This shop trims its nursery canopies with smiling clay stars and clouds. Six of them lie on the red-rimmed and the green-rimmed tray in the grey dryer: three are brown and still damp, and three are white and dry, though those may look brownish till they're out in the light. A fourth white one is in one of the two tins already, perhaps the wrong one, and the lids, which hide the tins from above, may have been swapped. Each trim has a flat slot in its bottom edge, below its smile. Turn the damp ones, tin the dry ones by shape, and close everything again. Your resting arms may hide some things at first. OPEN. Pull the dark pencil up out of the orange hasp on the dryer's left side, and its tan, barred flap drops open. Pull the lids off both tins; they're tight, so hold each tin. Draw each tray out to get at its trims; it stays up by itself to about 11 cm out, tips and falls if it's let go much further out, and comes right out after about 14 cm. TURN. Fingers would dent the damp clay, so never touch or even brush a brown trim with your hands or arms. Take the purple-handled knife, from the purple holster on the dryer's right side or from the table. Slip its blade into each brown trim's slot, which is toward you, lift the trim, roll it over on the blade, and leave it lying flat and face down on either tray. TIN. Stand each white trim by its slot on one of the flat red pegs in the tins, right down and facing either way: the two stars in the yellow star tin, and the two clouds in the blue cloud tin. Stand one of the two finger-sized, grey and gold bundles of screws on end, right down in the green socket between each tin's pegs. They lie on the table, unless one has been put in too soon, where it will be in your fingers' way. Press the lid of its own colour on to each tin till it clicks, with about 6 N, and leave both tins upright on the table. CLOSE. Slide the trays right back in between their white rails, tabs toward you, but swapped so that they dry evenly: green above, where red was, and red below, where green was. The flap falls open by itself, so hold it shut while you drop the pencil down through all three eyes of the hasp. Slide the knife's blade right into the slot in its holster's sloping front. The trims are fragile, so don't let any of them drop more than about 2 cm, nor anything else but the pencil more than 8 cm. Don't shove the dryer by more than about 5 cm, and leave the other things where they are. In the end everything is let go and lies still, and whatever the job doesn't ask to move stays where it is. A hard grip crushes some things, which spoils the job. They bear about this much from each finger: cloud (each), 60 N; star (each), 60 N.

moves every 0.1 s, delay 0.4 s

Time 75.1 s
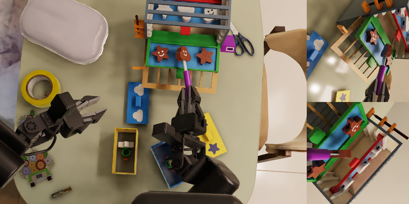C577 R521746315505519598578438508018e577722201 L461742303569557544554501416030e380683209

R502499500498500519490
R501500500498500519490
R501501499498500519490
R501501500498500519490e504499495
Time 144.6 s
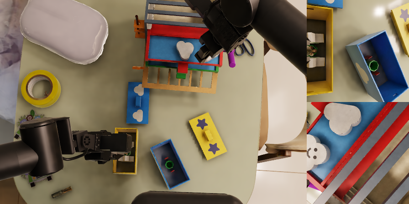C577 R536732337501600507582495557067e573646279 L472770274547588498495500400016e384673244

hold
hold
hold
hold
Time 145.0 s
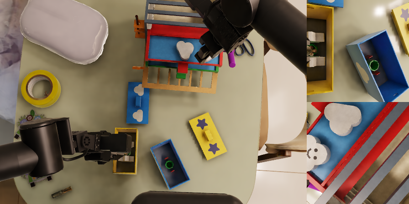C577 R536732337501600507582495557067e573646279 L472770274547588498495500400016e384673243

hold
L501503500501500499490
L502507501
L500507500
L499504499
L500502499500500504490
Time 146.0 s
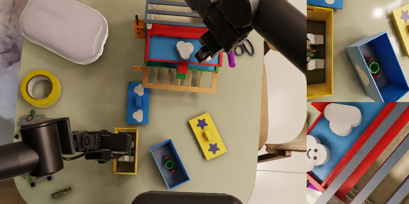C577 R536732337501600507582495557067e573646279 L472771275546589499496501400016e384674244

L508500501501501508490
L508501500501500510490
L510500500501501508490
L508499501
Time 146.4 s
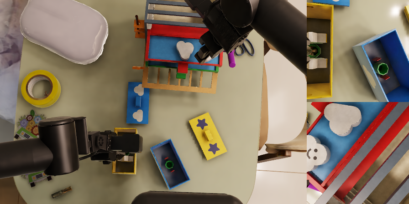C577 R536732337501600507582495557067e573646279 L473772275533594499496500400016e389677250

L504499501
hold
hold
hold
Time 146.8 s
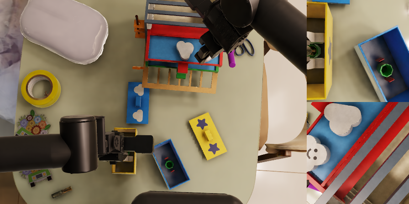C577 R536732337501600507582495557067e573646279 L474772275521598500496501400016e396681256

L502503501500500501490
L502506501500499503490
L502506500500499503490
L501507500
L500508500
L500508499
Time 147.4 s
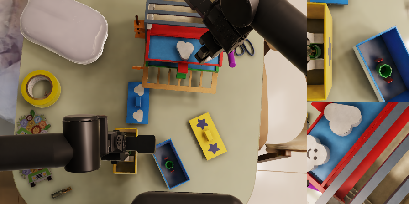C577 R536732337501600507582495557067e573646279 L475773275520598500496501400016e397682257

L500505499500500500514
L500502499500500500511
L500501499500500500509
hold
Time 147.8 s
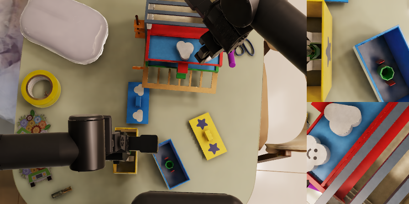C577 R536732337501600507582495557067e573646279 L475775275518598500497501400016e399683258

hold
hold
hold
hold
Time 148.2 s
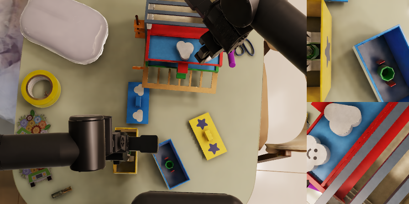C577 R536732337501600507582495557067e573646279 L476776275518598500497501400025e399684258

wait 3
R500502500500501500500
R499505501501502501500
R500508501
R502509499
R501508500
R501509500e496500501
R501509501
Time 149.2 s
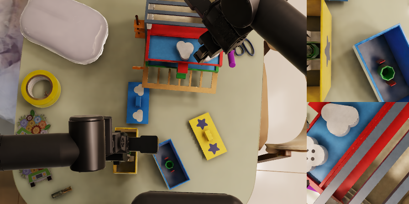C577 R536733338500600508583495556067e574646279 L476776275518598500497501400026e399684258

R503504501
R502501501
R502500501
R502500501
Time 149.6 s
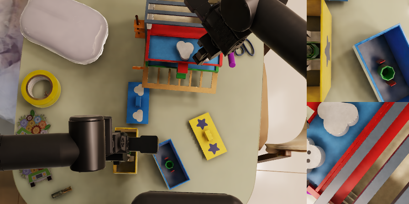C577 R535737337499600507583496556067e574647279 L476776275518598500497501400026e399684258

R502500501
R502500501
R502500501
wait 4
R500501500500501500460
R500501500500501500460
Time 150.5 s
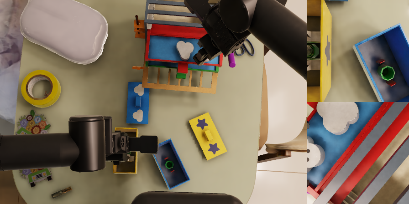C577 R536737338500600508583496556067e573647279 L476776275518598500497501400026e399684258

R499501499499500500460
R500501499499500500460
R500501499500500499460
R500500499500500500460
R499501499
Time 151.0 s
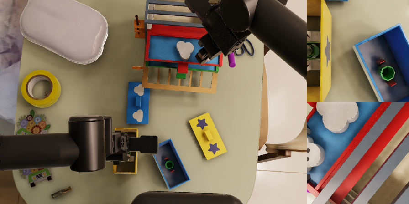C577 R536737338500600508583496555053e573647279 L476776275518598500497501400026e399684258

R500500499
R500500499
hold
L500485500
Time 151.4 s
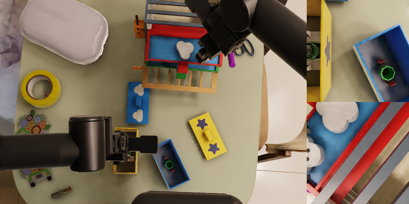C577 R536737338500600507583496555053e573647279 L476776275518598500497501400026e399684258

L500470500
L501469503
R499491498 L508475510497497497507
R499482497501499500490 L514477514493493494507
R495482493507498503490 L520478523491489492505
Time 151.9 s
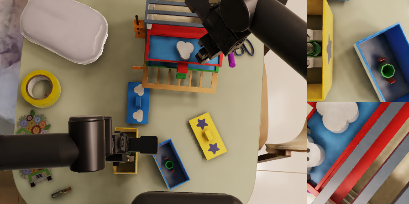C577 R536737338500600507583496555053e573647279 L475773274518598499497500400026e399683258

R491487486511497505490 L522480524490488491500
R489495474513495508490 L524482524489488490500
R485497471515494509490 L524483523489488490500
R486502468515494509490 L523483523489488490500e510499510
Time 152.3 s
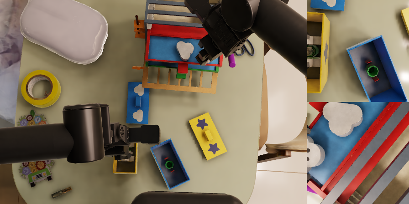C577 R536734336500600509583495556053e577646278 L479763277523597494503493400031e399681259

R485506468516493508490 L524483522489488490500e511499510
R486512468515494508490 L522482526490488491500
R485517467514494508490 L523482525490488491500
R491513478508496505490 L515488516493492494500
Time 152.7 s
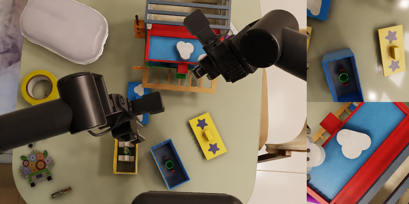C577 R531732327490595529579490560053e597648271 L488756285538591483517475405032e402682262

R493517478507497505490 L513490513494493494500
R491518482512497506490e514529481 L516488513491492493500
R492523475507496505490e511529482 L515489514493493494500
R491522476506497505490 L514489514493493494500
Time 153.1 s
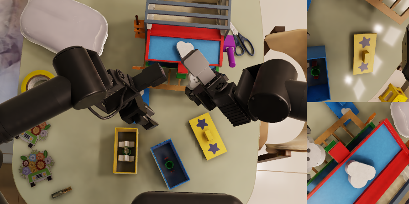C577 R526737316478586547575485564053e609657262 L497750294551583478528459413032e407683265

R492517483509497505490 L513489512493493494500
R494521479507497504490 L512490512494493495500e507497506
R496516484505498504490 L510493509495495496500e505496505
R498509491 L508493511496495497500
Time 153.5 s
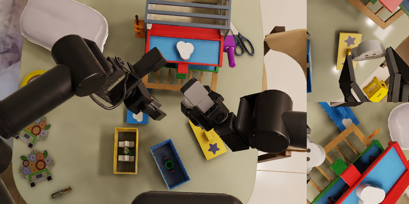C577 R522743309469576557573481566053e614666256 L502746299560576475532448421032e411684267

R500503498 L508492509496496496500
R500499502 L507493508497496496500
R500498502 L506494507497497497500
R500498503 L506495506497497498500
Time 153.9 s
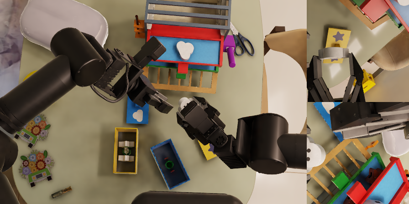C577 R520750302463569563572478566053e615673252 L506743302567570474535440428032e413684269

R500499503 L506494505497497497500
R500499502 L506494506498497497500
R500499502 L505496505498498498500
L504497503e501496503
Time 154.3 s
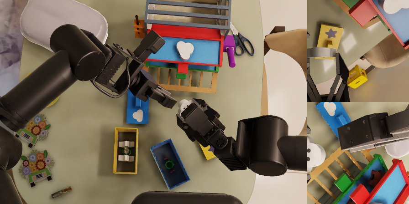C577 R520750302463569562572478566053e615673252 L509741305571566474536435433032e415684270

L502497502
L499498502
L499499502
L499499502
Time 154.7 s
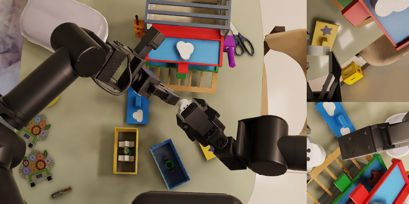C577 R520750302462568563572479566053e615673252 L511739306573563474537432436032e417685270

hold
hold
hold
hold
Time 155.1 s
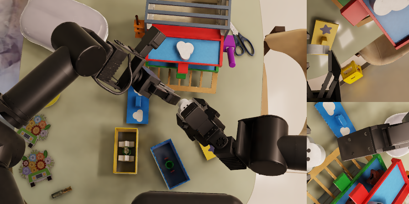C577 R520750302463568563572478566053e615673252 L511739307573563474537432436032e417684271

hold
L506506498500500498500
L510510497
L511514494500501498500
L509510495
L507508495
L507507497
L507507497
L506507497
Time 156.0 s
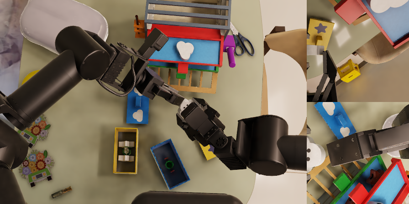C577 R520750302463568563572478566053e615673252 L514742306575561475534431436032e418686270

L506506497
L506506497
L504504498501500500468
L502503498501500500468
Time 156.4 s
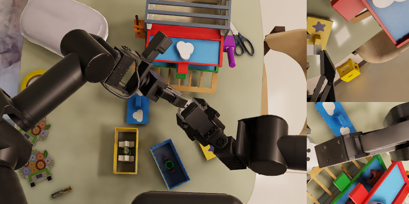C577 R520750302463568563572478566053e615673252 L517744305575561474534431436032e420687270

L500502498500500500479
L501501498500500500485
L501501498500500500485
L501501498500501500485
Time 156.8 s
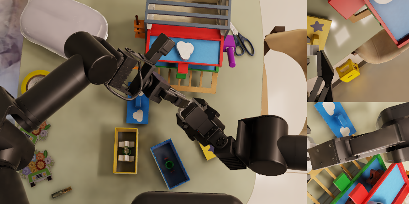C577 R520750302463568563572478566053e615673252 L518745305575561475534432436019e421688270

L501500498
L501500498
hold
hold
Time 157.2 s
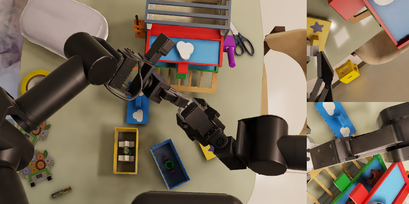C577 R520750302463568563572478566053e615673252 L518746305575561476534432435016e420688270

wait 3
R500500500500500500516
R500500500500500500516
R500500500500500500514
R501501499500500499505 L498499504
L498500504
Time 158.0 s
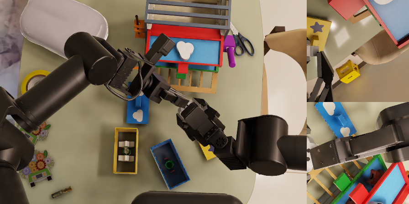C577 R520750302463568563572478566054e615673252 L518746305575561475534432435016e421688270

L498500504
L499500502
R506490490 L499500502
R511480481
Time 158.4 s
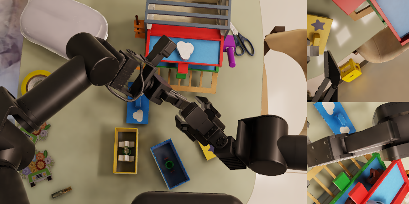C577 R520750303463568563572478566068e615673252 L519746304575561474533431435016e421688270

R513479481
R520488489499498503500 L496504489505501505490
R528494495499496506500 L493508477511502511490
R539498501499497506500 L494506470510504511490
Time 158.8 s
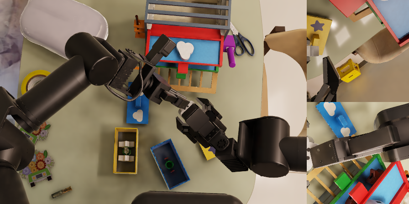C577 R521747300463568563572478566068e617672250 L518746304575561475533432435016e420688270

R540501502498496507500 L495505472508504509490
R539502505499496507500 L495505477508503508490
R527503505500499503500 L494506473510504509490
R512503502 L492507469512505511490
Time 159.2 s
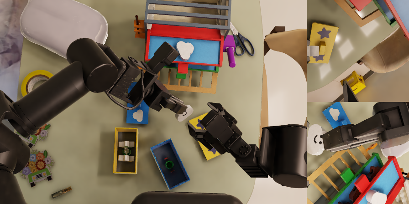C577 R529742296455566560569483570068e626666240 L516748300568571481539442428016e418689268

L492508466512505512490
L492509465512505513490
L493509465511505513490
L495508465511506512490
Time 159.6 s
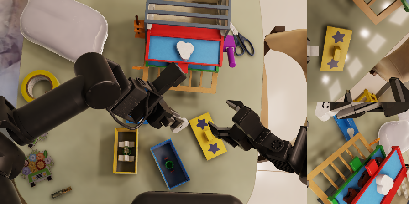C577 R540742297448563557567489573068e632662228 L514750291557582490544460419016e415691265

L495510467511505511490
L495511468510505511490e508503502
L498519478505504506490e505504500
L501523490502503502490
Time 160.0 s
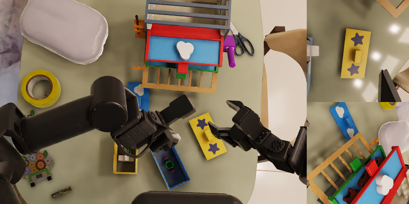C577 R540742297448563557567489573068e632662228 L509754280540592504545484412016e415694263

L500523496
L500515495
L500512496
L501511498
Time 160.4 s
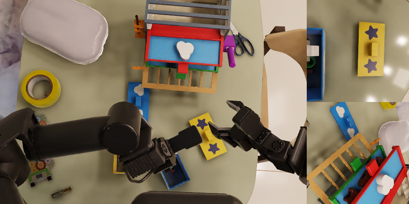C577 R540742297448563557567489573068e632662228 L508760271529595513541500409016e417696262

L500512497
L501510498
L501508498
L501508497
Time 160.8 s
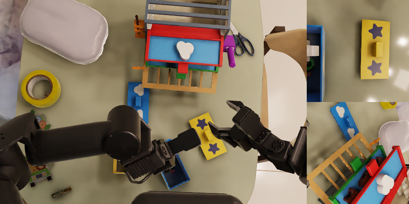C577 R540743297448563557567489573068e632662228 L508766271529595514541501409016e418698260

L501508498
L501508497
L501505498
L501502497
